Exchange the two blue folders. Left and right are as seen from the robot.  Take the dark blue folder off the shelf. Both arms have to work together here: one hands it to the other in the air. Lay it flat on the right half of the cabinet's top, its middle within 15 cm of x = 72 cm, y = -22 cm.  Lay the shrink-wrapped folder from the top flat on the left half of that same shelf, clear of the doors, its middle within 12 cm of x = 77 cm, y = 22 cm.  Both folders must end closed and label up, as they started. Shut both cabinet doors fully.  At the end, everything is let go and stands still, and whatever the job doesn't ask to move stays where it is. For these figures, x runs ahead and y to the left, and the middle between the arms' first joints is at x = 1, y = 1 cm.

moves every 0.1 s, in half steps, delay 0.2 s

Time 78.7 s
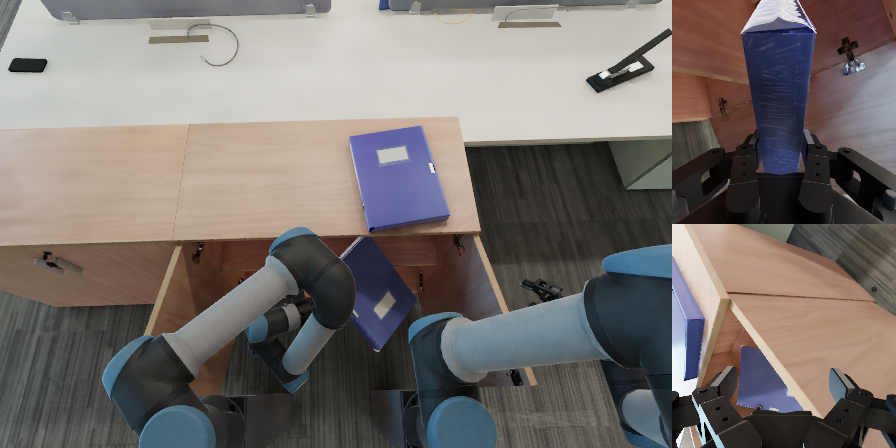C567 R630754310450568553547573451085 L504814324581536546547414483035

L315592613499430457490
L309582585502432455490
L312570561503440458490
L326558535504448462490
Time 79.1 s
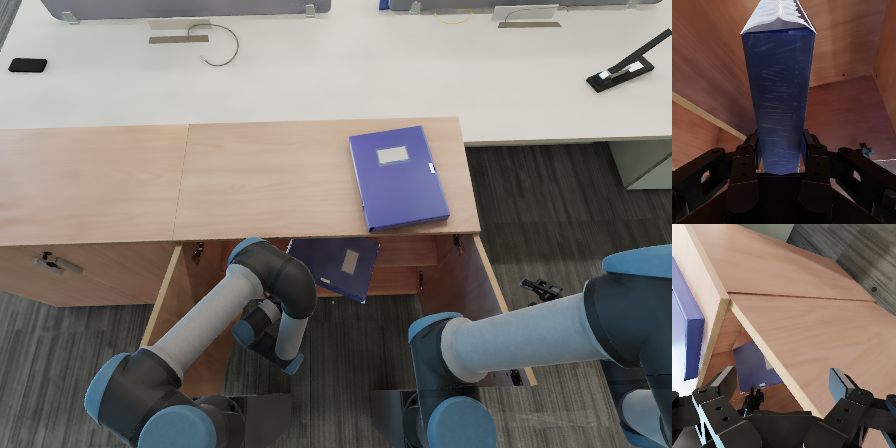C567 R630754310450568553547573451085 L472831346561517578526403501035

L351546518507458469490
L385532503508468475490
L428518500505480485490
L467508499502490492490
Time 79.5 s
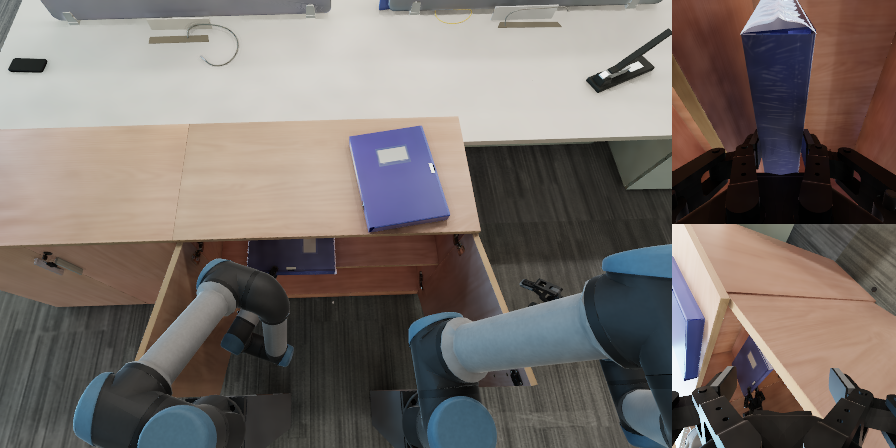C567 R630754310450568553547573451085 L444841351538504592504400502035

L492502500
hold
hold
hold
